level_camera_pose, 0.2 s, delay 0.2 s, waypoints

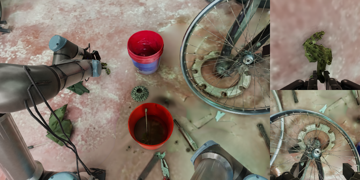R 399 450 360, 3 88 48, -100 1 5, 88. L -269 828 640, 40 89 23, 37 -39 84, 17. Camera 882, -7 87 49, 100 8 0
R600613340503588548400501505088 L433707410540589523537461584017

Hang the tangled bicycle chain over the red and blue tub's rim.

L430709410542588524537460584000
